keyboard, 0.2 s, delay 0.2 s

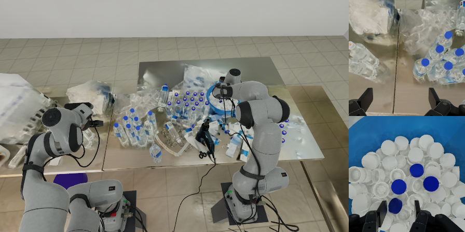R 374 1121 928, 2 98 21, 99 1 -15, 48. L -456 842 515, -4 89 45, 100 0 7, 90. Camera 1236, -1 83 56, 100 1 0

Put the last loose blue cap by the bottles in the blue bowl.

R> r27 s3 z12
